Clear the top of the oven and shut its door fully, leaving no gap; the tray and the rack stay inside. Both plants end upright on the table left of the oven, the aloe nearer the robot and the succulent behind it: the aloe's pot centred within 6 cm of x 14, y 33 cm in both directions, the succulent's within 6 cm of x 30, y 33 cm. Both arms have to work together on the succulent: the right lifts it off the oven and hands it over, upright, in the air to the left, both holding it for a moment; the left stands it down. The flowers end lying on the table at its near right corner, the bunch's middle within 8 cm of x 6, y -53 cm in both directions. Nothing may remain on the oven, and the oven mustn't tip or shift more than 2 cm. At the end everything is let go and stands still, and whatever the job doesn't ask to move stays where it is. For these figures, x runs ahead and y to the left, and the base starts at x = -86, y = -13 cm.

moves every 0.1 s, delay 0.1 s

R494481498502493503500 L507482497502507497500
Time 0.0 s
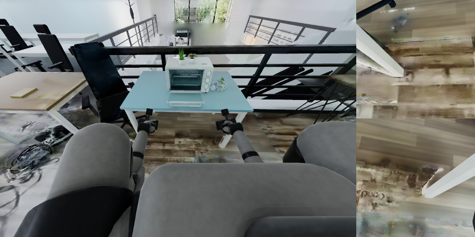C547 R586659384514567573597476503089e576603267 L442657385485566574597523500089e453604267

R488464496504486506500 L514463494505514494500
R487454496505482508500 L515453492507517494500
R490457494504482508500 L513458488505517494500
R490460492503482507500 L515461487504517493500
R487459492504482507500 L515459489505517494500
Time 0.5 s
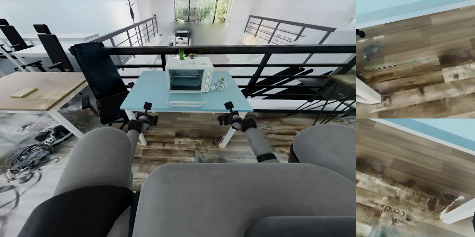C547 R580638384488561579596486526089e586601261 L450637383512558580597512478089e444603259

R487457493504483507500 L516458490506517494500
R487457493504483507500 L518458489506518493500
R486456494505482508500 L517456490506517493500
R486455495505482508500 L517456490506517493500
R486455495505482507500 L518455491507518493500
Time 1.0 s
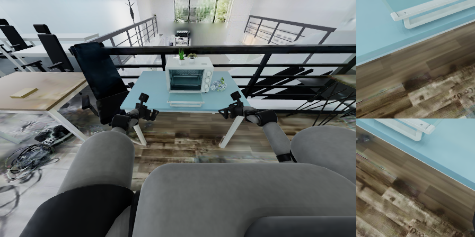C547 R573616381457551574585496552089e596595258 L458614378543547578587503451089e434599254

R485454495505482507500 L518456491507518493500
R487450496506482507500 L518455491506517493500
R487450496506482508500 L518453491507517494500
R487451496506482508500 L517451493508517494500
R488451496506483508500 L518452492507517493500
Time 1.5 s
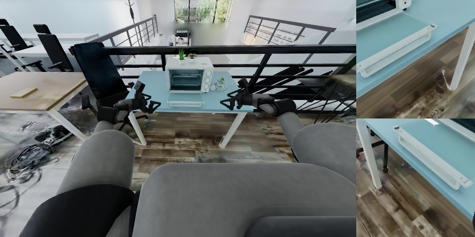C547 R565593378429537560565500576089e602589261 L467592373570531564568498427089e430595255

R489452496505483508500 L517452492507517493500
R489451496505482508500 L516452493507517493500
R495470499504490504500 L508471497505510496500
R499489501502497501500 L502489500503503499500e495494504
Le496496499
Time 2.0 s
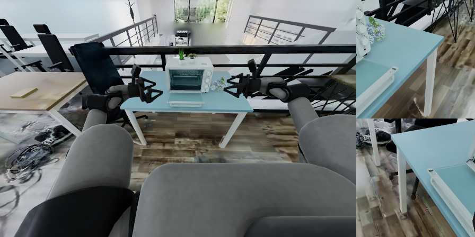C547 R560573376413525544545499589089e604583268 L475571369587516547548500412089e428591261

R500502499 L499503501
L499502501
R501502500 L500502501
hold
hold
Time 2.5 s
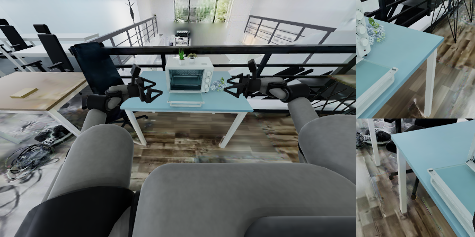C547 R560573376413525544545500589089e604583268 L475572369587516547548500412089e427590261

hold
B505500499
B510500500
B515500500
B518500500
B519500500
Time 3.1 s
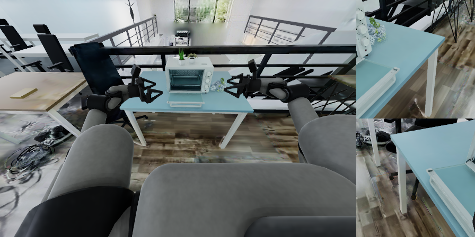C547 R560573377413524543545500589089e604583268 L475572370587517547548500412089e427590261

B519500500
B519500500
B520500500
B520500500
B520500500
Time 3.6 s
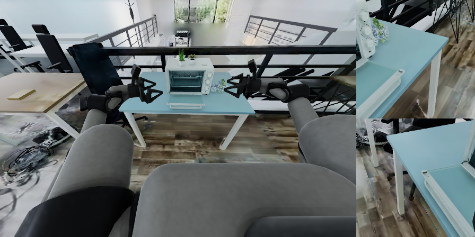C547 R562573381413524542543500590089e608583273 L477571373586517549549500413089e431590264

B520500500
B519500500
B519500500
B519500500
B520500500
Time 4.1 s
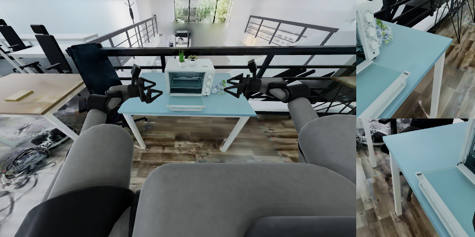C547 R561572377413524543545500589089e605582268 L475571370587517547548500412089e427589261

B520500500
B520500500
B520500500
B520500500
B519500500
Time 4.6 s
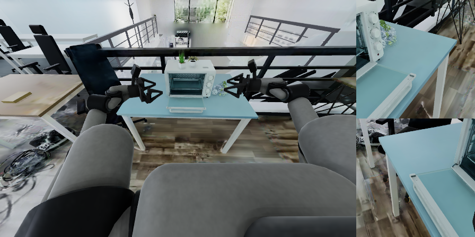C547 R560572376413524543545500589089e604582267 L475571369587517547548500412089e427589261

B519500500
B519500500
B520500500
B520500500
B520500500
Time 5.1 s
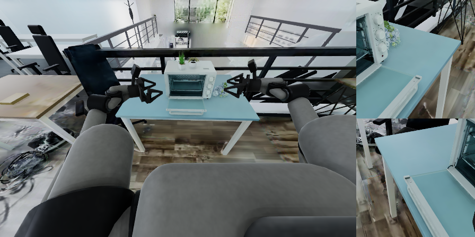C547 R560570380413524543545500589089e604580272 L474569374587517547548500412089e426587265

B520500500
B520500500
B520500500
B519500500
B519500500
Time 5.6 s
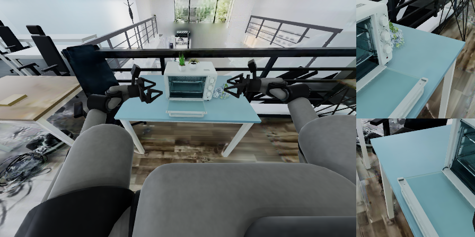C546 R558571379413524542544500590089e604581271 L473570371586517548549500413089e426588262

B519500500
B519500500
B520500500
B520500500
B520500500
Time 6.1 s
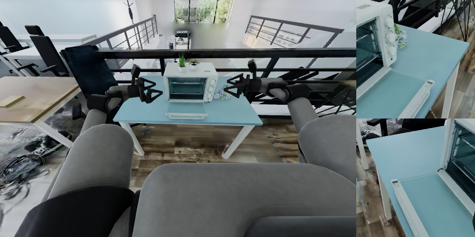C546 R565570379413524542544500590089e611580271 L480569371586517548549500413089e433587263

B520500500
B520500500
B520500500
B519500500
B519500500
